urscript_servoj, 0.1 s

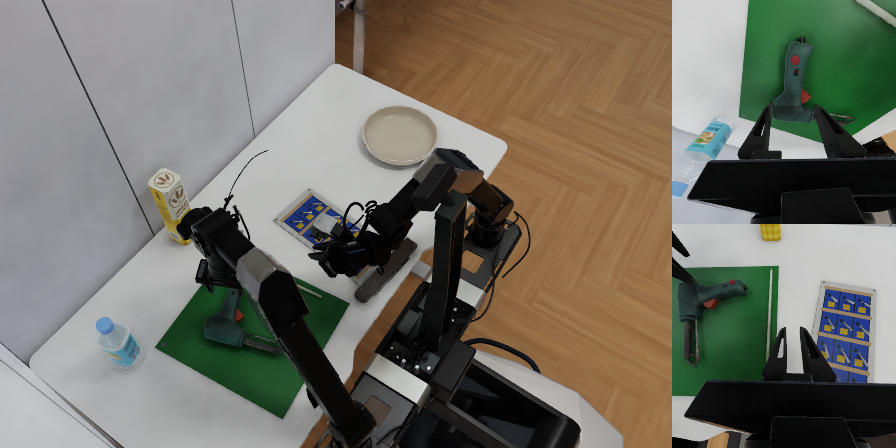R joints 71 124 -96 31 -47 50, 269 64 102, 80 8 -60, 10 -99 0, 20. L joints -13 126 -126 84 4 49, 373 251 99, 9 5 -99, -89 -45 -10, 57. Camera -158 613 1237, 31 -46 -83, -83 -56 0
servoj([1.2392, 2.1620, -1.6812, 0.5346, -0.8257, 0.8774]) # right
rq_move(203) # right
servoj([-0.2297, 2.1943, -2.2047, 1.4617, 0.0685, 0.8553]) # left
rq_move(105) # left

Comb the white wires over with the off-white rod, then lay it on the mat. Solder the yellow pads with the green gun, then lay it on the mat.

servoj([1.2360, 2.1641, -1.6857, 0.5432, -0.8240, 0.8777]) # right
rq_move(201) # right
servoj([-0.2297, 2.1943, -2.2061, 1.4617, 0.0685, 0.8573]) # left
rq_move(103) # left
